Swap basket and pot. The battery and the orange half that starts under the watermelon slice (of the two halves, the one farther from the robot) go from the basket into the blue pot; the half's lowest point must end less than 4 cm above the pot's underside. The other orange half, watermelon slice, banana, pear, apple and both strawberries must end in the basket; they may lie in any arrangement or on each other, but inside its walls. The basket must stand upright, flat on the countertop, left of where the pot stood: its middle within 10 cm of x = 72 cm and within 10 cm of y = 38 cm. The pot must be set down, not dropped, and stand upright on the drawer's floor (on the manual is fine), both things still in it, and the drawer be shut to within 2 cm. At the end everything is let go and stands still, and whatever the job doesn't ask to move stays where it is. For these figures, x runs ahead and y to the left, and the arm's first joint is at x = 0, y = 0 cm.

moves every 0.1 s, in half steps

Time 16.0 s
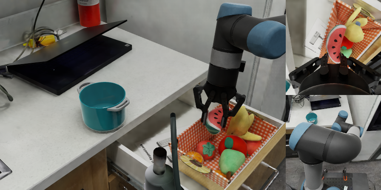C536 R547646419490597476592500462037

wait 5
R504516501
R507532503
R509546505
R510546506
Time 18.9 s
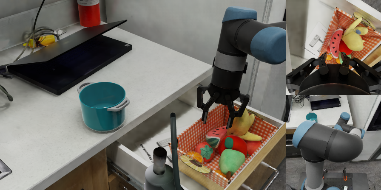C536 R550648423488597480595505469053

R477460472530462518509
R457492439531460518508
R449510427530462518500
R453518433523470513500
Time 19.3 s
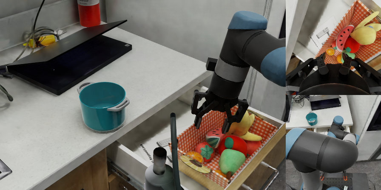C536 R543647413481598495598519494062

R464514448517478511500
R480504473509488505500
R490500488503496503500
R497496501
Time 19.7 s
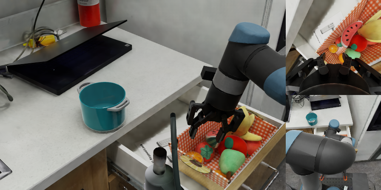C536 R540649408478597499597522502062

R497496501
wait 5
R496522500
R491544501
R487568499
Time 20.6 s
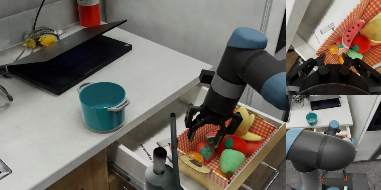C536 R538653409477597499597523502062

R486576497500498500500
R489572496
R489560496
R491546496
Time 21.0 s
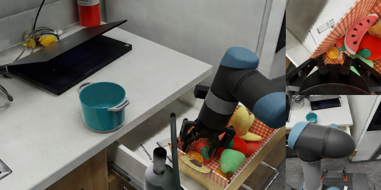C536 R536664409477597499597523503062

R491542495
R493538495
R493536497
R496524499
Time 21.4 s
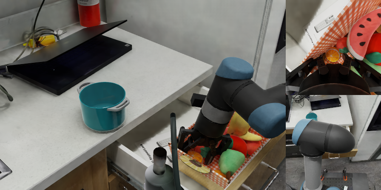C536 R535670409477597499597523503062

R499514497
R501506498500500500460
R501506498500500500460
R501506496501500498460
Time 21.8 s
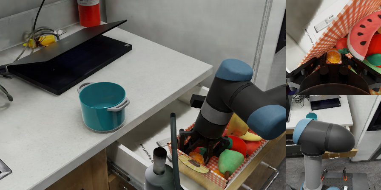C536 R534671409477597499597523503044

R501506496499500497460
R501504496498500499460
R501502498498500499460
R501502498500500500460
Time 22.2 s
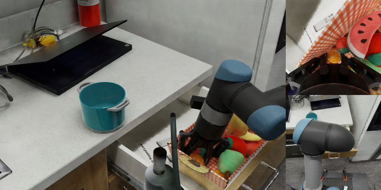C536 R535671408477597499597523503042

hold
hold
hold
R506476500
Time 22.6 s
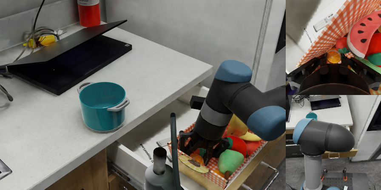C536 R535671408477597499597523503042

R513452501
R516422502
R516412502
R510396502501496498490
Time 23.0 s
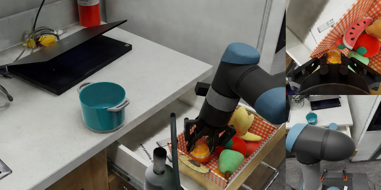C536 R537658408478598498597522503042

R505390504501492496490
R489372506502486494490
R478360507505482493490
R450358507505480491490
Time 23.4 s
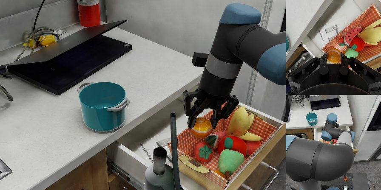C536 R535636409482598498598518512042

R431368506506478490490
R405386507504480491490
R394396509504480491490
R382414511502480490490
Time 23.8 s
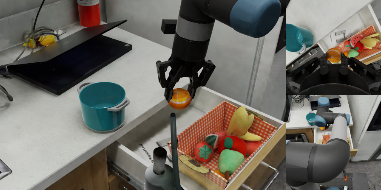C536 R518616410489599498596511525042

R376422510504480491490
R368444509504480491490
R363456510504480491490
R363482510502480490490
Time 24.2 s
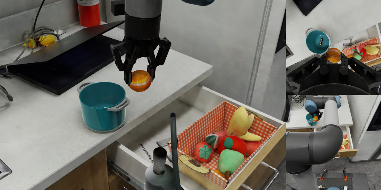C536 R494606412495600499593505537042

R365494511502480490490
R392506508501484492490
R419504505502488494490
R461502502
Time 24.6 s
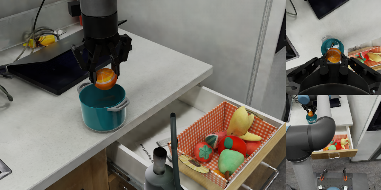C536 R476606414500600500589500546042

R483498500
hold
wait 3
R500516500
R500536500
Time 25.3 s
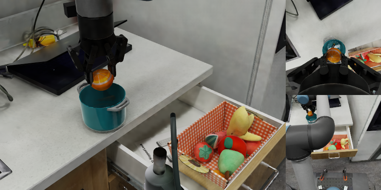C536 R475608414500600500589500546042

R500556500
R500562500
R501560498
R501552498
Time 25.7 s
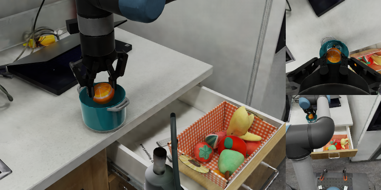C536 R475618414500600500589500546042

R501542498
R500536500
R501524498
R501514498
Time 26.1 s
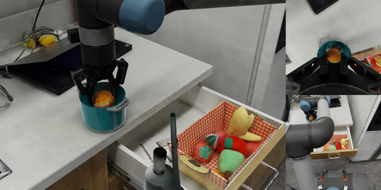C536 R475623414500600500589500546042

R503506499498500499518
R502506501500500500518
R500506500500500500518
R500504500500502500513
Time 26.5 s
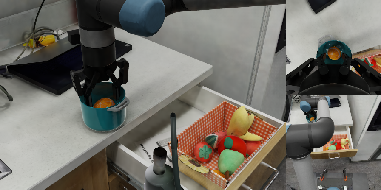C536 R475623414500600500589500546060

hold
hold
hold
hold
R499474502
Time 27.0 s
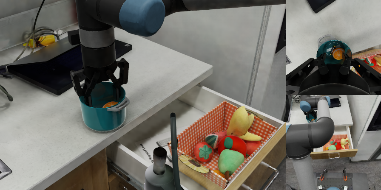C536 R475623414500600500589500546060

R499448502
R517416494503494497500
R538402485507488494500
R582432465507484492500
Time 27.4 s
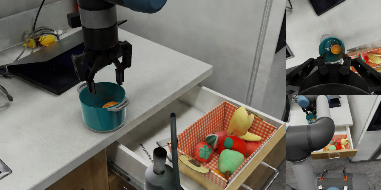C536 R480610412503600502587497550060

R611476450507486492500
R631514439505486493468
R628520440507486494468
R625532436507486494468
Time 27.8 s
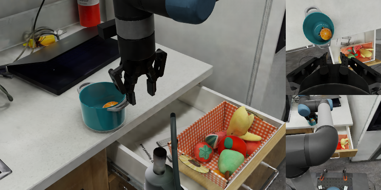C536 R502612401507600505581491557037

R621538435507486492484
R616546433507486492500
R614550432507486494500
R614554432507488494500
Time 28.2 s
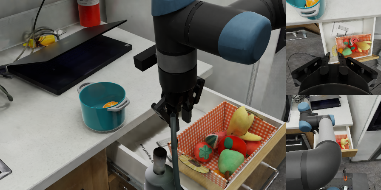C536 R523622389511599510575485564028

R612556431507488494500
R598572450507486492500
R585588464507486492500
R554584487505488493500
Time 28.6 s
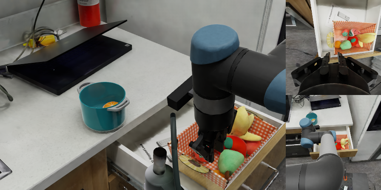C536 R540636380515598515569479570028

R533570498504492495500
R510538506
R506516502
hold
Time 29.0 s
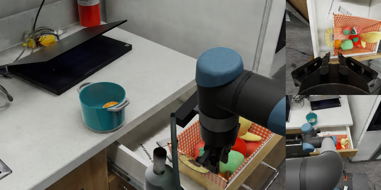C536 R543643380516597517566477571028

hold
R502520505
R503542510500504500500
R506562513
R508566512
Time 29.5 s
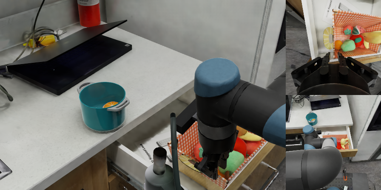C536 R543649381516597517567477570028

R511560511
R510548508
R508536507
R507532505
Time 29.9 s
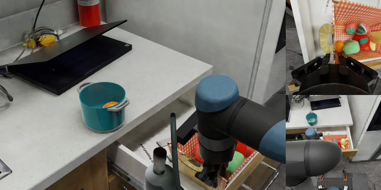C536 R544659383516597517567477570028

R505522504
R504510501
R502502501500500500472
R502502501500500500472
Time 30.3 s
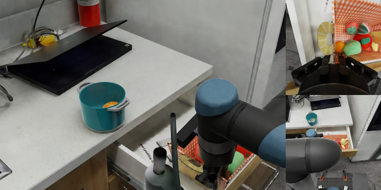C536 R545661383516597517567477570020

R502500501500500500473
R503500499500502500488
R503500499500502500495
R503500499500500500495
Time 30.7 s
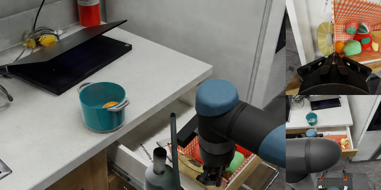C536 R545661383516597517568477570005

R502500501498500499495
hold
hold
hold
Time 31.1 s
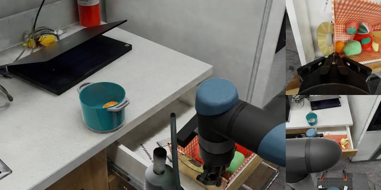C536 R545661383516597516568477570005

hold
R497480503
R491460507
R490420509
R490396509
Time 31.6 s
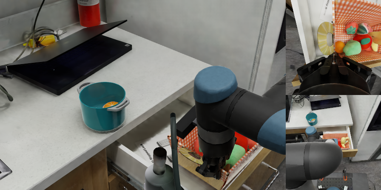C536 R544652384517597516568477570005

R493368506
R494358504
R500350496501492503495
R502352490501486503495
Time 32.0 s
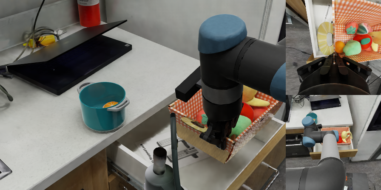C536 R544627384516597516566477571005

R506354479502474501495
R507356471502466501495
R496366466502454501495
R482378468501450503495
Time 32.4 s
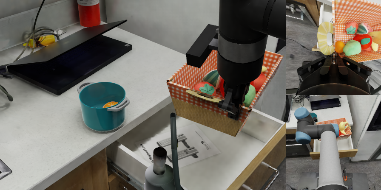C536 R545603379512597519548477584005

R450408474501450503495
R429432477501454503495
R406462483500458500495
R398474487500462500495
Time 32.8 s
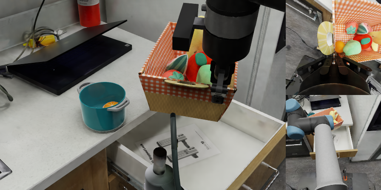C536 R532592375506597522523477595005

R393488493500464500495
R394492496501464503495
R394496498501462503495
R391496499499460502495
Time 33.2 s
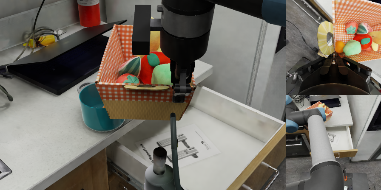C536 R516591375501597523504477597005

R390496503500460500495
R389496505500462500495
R388496507502462501495
R388496508499462502495
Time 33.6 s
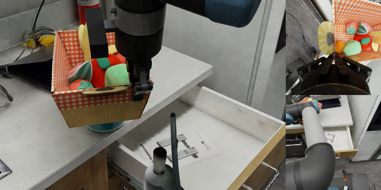C536 R494591376496597522478477595005

R384496511499460502495
R382496513499462502495
R387502515502460501495
R393510517502462501495
